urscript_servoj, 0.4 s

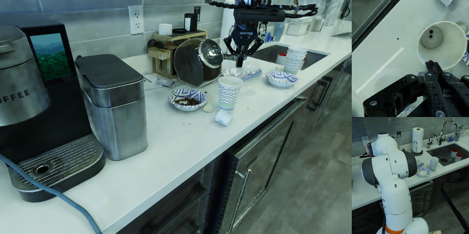R joints 5 13 -2 -106 1 118 32, 610 38 173, -4 0 -100, 50 87 -1, 7. Camera 91 566 404, 74 -40 -55, -46 -89 2
servoj([0.0915, 0.2258, -0.0363, -1.8415, 0.0206, 2.0551, 0.5591])
rq_move(236)

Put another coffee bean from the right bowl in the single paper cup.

servoj([0.1218, 0.2124, -0.0191, -1.8978, 0.0073, 2.1198, 0.5875])
rq_move(255)
